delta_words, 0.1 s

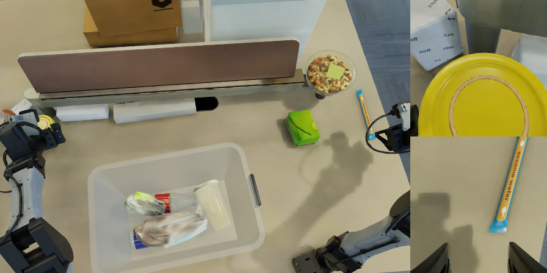R 554 836 372, -20 83 53, 94 1 35, 47. L -530 889 402, -24 62 75, 95 -1 31, 94. Camera 951, 0 92 39, 100 0 0

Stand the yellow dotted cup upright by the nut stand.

R right 0 tipaway 0 open 1 L right 3 up 11 away 15 tipaway 1 cw 1 tipleft 1 close 3
